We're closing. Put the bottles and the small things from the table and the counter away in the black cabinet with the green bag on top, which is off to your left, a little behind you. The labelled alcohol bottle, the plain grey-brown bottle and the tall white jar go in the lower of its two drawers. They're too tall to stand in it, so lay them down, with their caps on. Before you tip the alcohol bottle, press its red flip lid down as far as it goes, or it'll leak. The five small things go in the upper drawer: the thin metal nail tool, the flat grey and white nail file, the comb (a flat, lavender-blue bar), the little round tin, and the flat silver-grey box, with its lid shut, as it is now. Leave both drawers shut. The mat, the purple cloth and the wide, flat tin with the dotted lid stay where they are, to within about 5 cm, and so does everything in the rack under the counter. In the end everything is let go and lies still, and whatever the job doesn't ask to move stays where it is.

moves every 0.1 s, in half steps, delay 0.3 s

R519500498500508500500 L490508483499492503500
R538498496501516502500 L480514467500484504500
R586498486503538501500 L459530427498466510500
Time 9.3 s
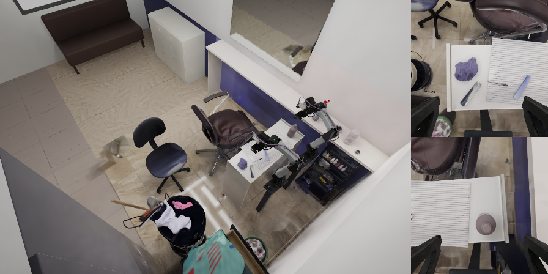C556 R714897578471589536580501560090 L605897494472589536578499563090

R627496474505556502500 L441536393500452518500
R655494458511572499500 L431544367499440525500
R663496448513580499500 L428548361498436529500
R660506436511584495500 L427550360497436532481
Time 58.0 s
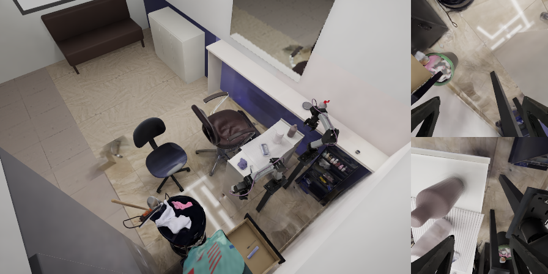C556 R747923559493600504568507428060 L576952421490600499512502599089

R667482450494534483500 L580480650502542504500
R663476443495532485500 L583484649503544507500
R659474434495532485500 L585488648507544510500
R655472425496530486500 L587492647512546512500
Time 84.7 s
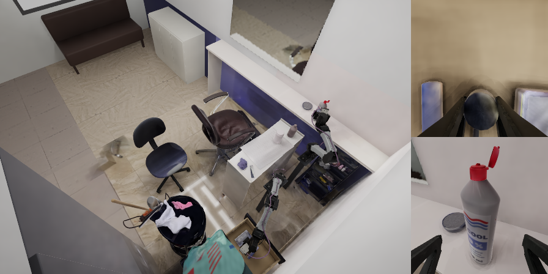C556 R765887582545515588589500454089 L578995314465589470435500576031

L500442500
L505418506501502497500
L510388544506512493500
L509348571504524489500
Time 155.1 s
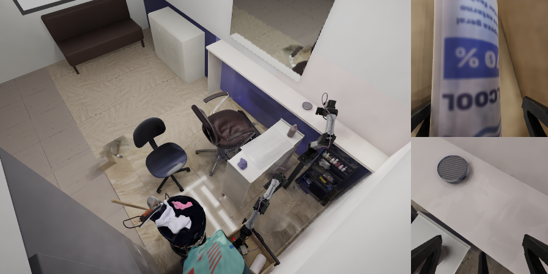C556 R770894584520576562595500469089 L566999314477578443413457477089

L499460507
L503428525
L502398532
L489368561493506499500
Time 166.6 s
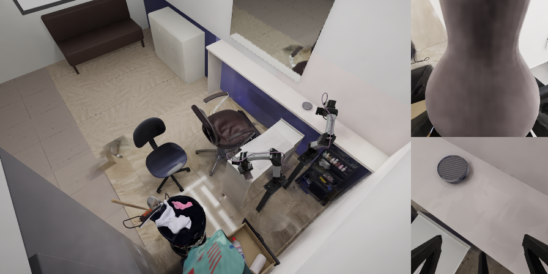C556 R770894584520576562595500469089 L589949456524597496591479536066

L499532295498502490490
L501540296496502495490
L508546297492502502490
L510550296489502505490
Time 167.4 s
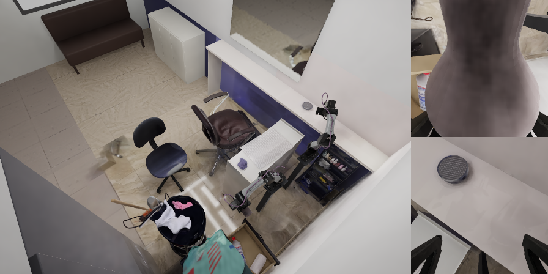C556 R770894584520576562595500469089 L581966379524597494581483556066

L537586306468500513490
L538598312466500512490
L526618353469502510490
L512632384471502509490
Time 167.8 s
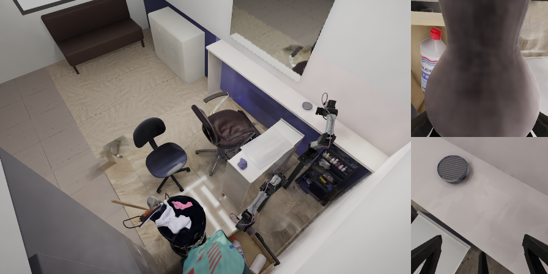C556 R770894584520576562595500469089 L588981345517597484578496563066

L498628435480504505490
L481618465485506505490
L472594478486506504490
L470578479486506504490
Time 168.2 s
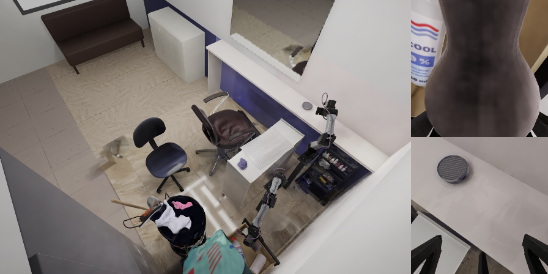C556 R770894584520576562595500469089 L597999327515596475575505565066

L469554477486504504490
L470540479488504503490
L475518485492504502490
L478506486494504501490
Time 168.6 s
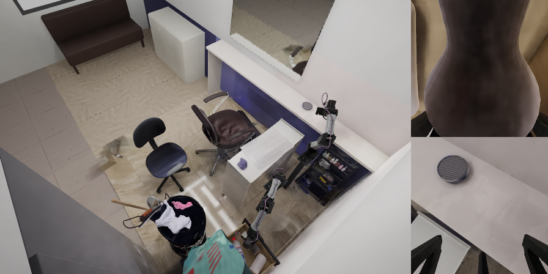C556 R770894584520576562595500469089 L597999326514595474576506564066

L481496491
L484496499
L486494502
L486496504
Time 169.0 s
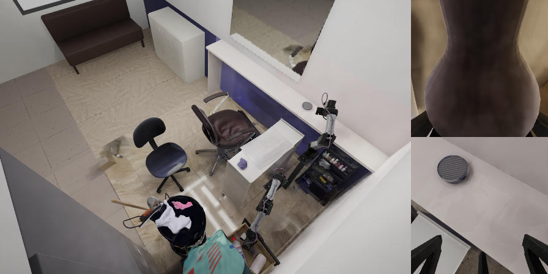C556 R770894584520576562595500469089 L596999324513595471577509564066

L486496504
L486494504
L486496504
L488496503
L494496501
L501496497
L505498497
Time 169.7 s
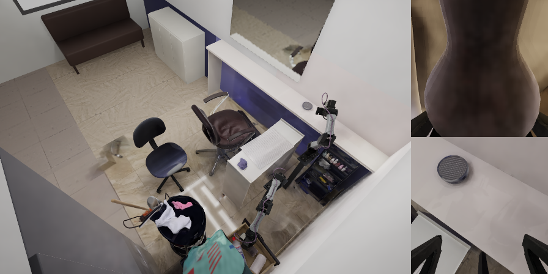C556 R770894584520576562595500469089 L594999324512595470578510562066

L506498499
L504500500
L504500500
hold
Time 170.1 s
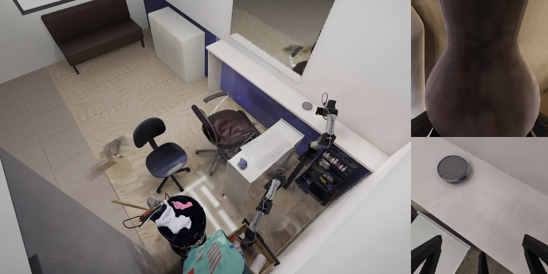C556 R770894584520576562595500469089 L593999324512595470578510562066

L503498501500500500514
L500496500500500500513
L499486498500500500511
L496474497
L493454494
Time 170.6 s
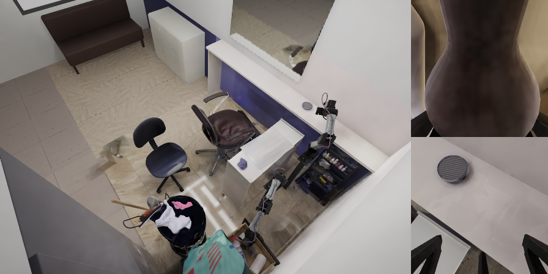C556 R770894584520576562595500469089 L593999324512594470578510562072

L492432493
L486386498499496507500
L482352504498494514500
L482330513497480537500
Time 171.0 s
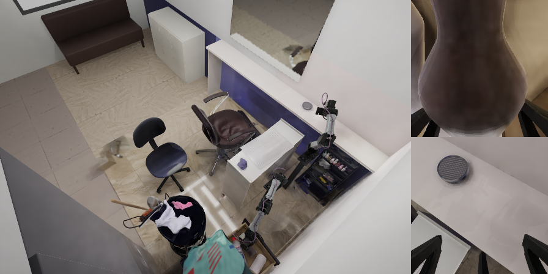C556 R770894584520576562595500469089 L593999323513594469578509562077

L481324516497466559500
L498358523499448582493
L516388519500436599493
L542428529506426608500
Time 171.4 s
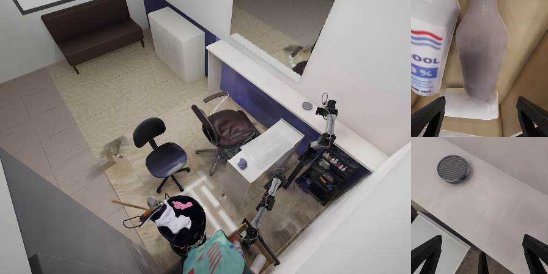C556 R770894584520576562595500469089 L593999325509595469575514565077

L552450535508424611500
L550466554509422613500
L545472563507420614500
L526492583510422610500
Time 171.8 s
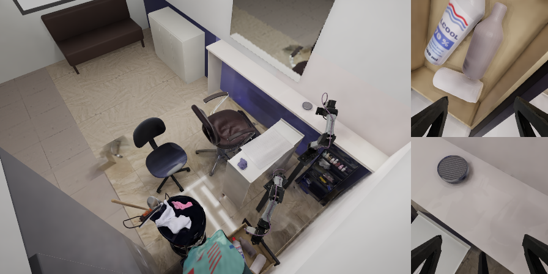C556 R770894584520576562595500469089 L602991333483594470539535585071

L510508592513424607500
L468540592516434594500
L437568587519444582500
L409576560514462562500
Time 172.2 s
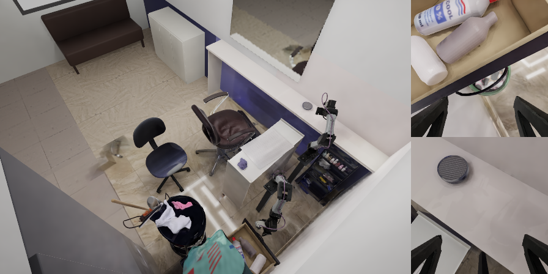C556 R770894584520576562595500469089 L617996351459584466481529594071

L396558533507474548500
L406510483495482536500
L425484453489486527500
L447474452491488519500
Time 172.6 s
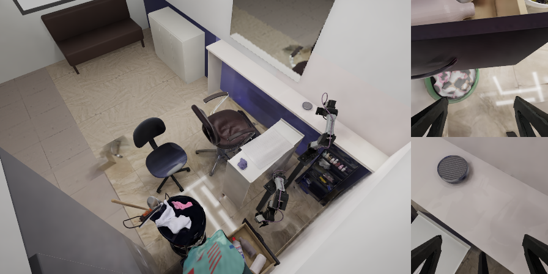C556 R770894584520576562595500469089 L612999371446577465450504587071

L459484464495490513500
L451494470498494514500
L429492463491500519500
L395484437484502527500
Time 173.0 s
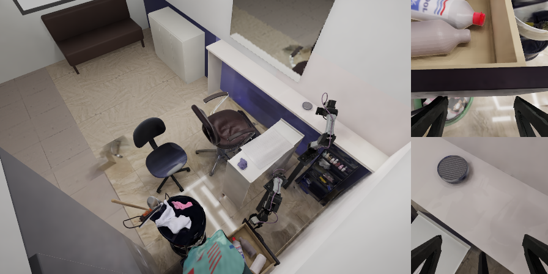C556 R770894584520576562595500469089 L600999364441569458444502583071

L373472418477502535500
L358464405474500539500
L355458403471500542500
L359456407471500542500
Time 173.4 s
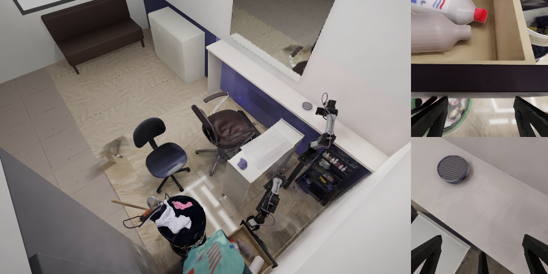C556 R770894584520576562595500469089 L590999359438566458444500583071

L367454410473500541500
L384454422476500538500
L400454432479500534500
L417456446481500529500
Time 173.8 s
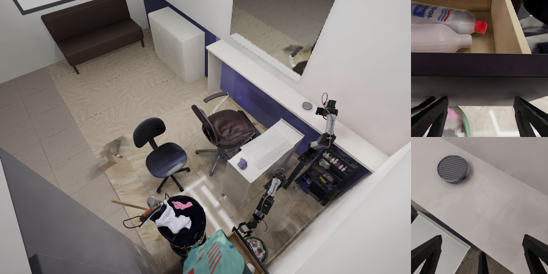C556 R770894584520576562595500469089 L569999344430552451443500582071

L431464457485500525500
L446472470489500519500
L457478478492502515500
L464480484494502511500
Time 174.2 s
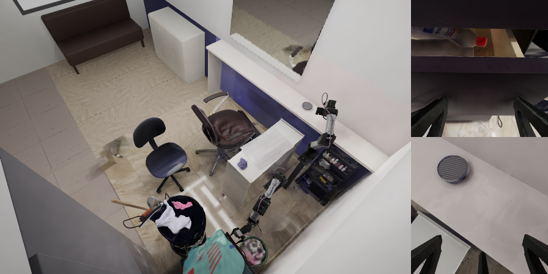C556 R770894584520576562595500469089 L557999335425540448443501582071

L467480487496502511500
L470482488495502509500
L470482488495502509500
L469482490494502510500
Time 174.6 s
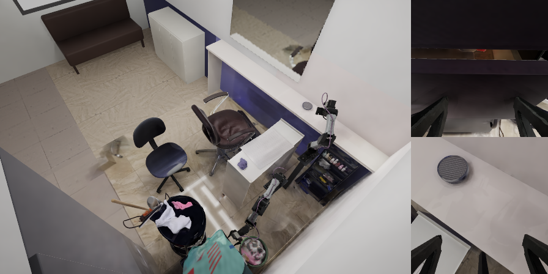C556 R770894584520576562595500469089 L551999331423537447443501582071

L471482489495502509500
L474482492495502509500
L477482493495502509500
L481482498494502510500
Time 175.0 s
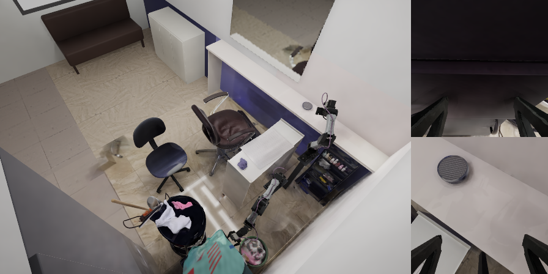C556 R770894584520576562595500469089 L549999329423536447443500582071

L485482501494502510500
L487482501493502508500
L487482501493502508500
L487482501493502508500
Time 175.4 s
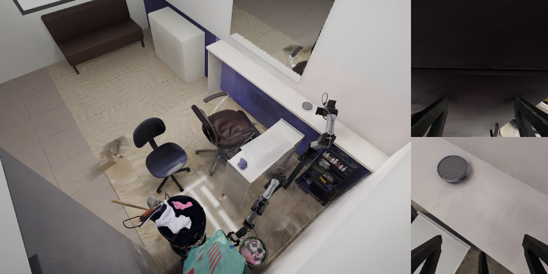C556 R770894584520576562595500469089 L547999328423537447443500582071

L487482501493502508500
L487482501494502507500
L489484501494502507500
L491484500496502506500
L501480506498502505500
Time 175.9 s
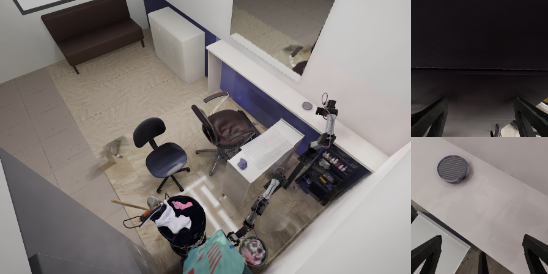C556 R770894584520576562595500469089 L547999328423536447443501582071

L510478513
L537458527499500503500
L563446535
L578396525503494496500
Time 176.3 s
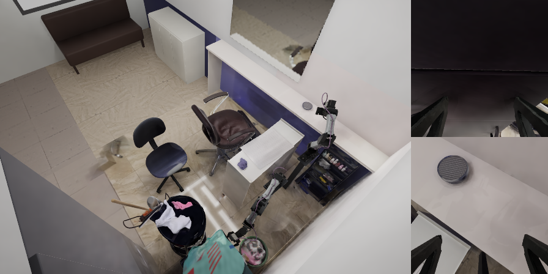C556 R770894584520576562595500469089 L547999329423533446443501582071

L579350509499490498500
L588318494498486496519
L594312489498484496519
L599332495503482492511
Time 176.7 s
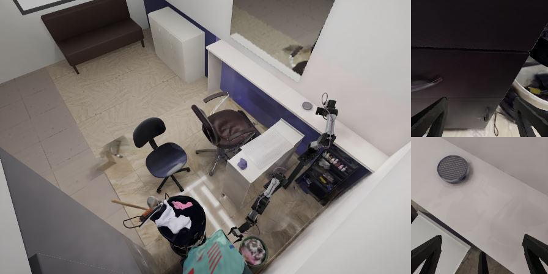C556 R770894584520576562595500469089 L556999339424538447442498582071

L602360505509482487500
L590414513515484484500
L577454517518488483500
L555504518520492482500
